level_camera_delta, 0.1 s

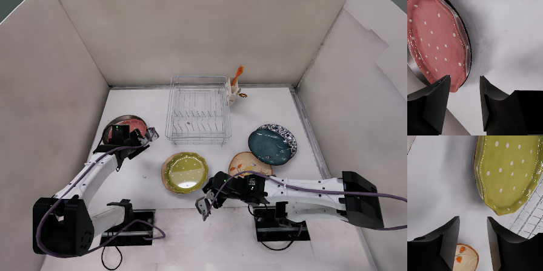R 42 768 232, -56 80 22, -52 -55 65, 38. L -313 754 400, 4 78 62, 55 50 -67, 39. Camera 852, 0 86 52, 100 0 0

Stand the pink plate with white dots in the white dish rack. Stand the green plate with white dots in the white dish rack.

R481493500508487500499 L500500500500500500499
